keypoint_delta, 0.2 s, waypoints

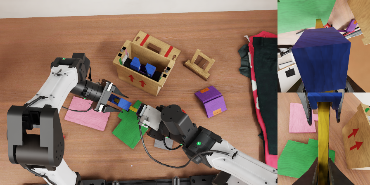R 18 756 209, -64 58 50, 45 -25 86, 12. L -55 746 244, 84 51 -20, 40 -33 85, 47. Camera 896, 0 93 36, 100 0 0

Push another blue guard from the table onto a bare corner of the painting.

R500500500505497510495503490 L498500508500498495504495503
